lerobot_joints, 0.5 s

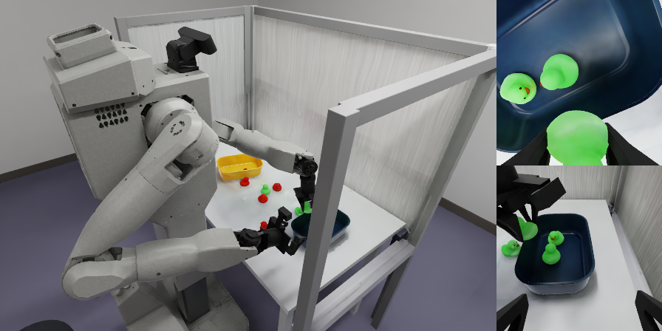R joints 55 1 -23 137 -12 -13 16, 282 -351 186, 94 -2 -34, -1 -100 2, 89. L joints 52 4 -80 -81 -31 45 79, 469 -244 116, 3 -13 -99, -88 46 -9, 42. Camera -279 -844 966, 49 67 -56, 81 -59 0
{"right_j1.pos": 55.3, "right_j2.pos": 1.3, "right_j3.pos": -22.9, "right_j4.pos": 136.5, "right_j5.pos": -11.5, "right_j6.pos": -12.6, "right_j7.pos": 16.5, "right_grip.pos": 99, "left_j1.pos": 52.2, "left_j2.pos": 4.0, "left_j3.pos": -79.7, "left_j4.pos": -80.7, "left_j5.pos": -31.0, "left_j6.pos": 45.2, "left_j7.pos": 79.4, "left_grip.pos": 47}

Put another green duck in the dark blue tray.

{"right_j1.pos": 55.3, "right_j2.pos": 1.3, "right_j3.pos": -22.9, "right_j4.pos": 136.5, "right_j5.pos": -11.5, "right_j6.pos": -12.6, "right_j7.pos": 16.5, "right_grip.pos": 99, "left_j1.pos": 47.9, "left_j2.pos": -6.9, "left_j3.pos": -79.5, "left_j4.pos": -67.8, "left_j5.pos": -33.0, "left_j6.pos": 40.9, "left_j7.pos": 73.8, "left_grip.pos": 9}
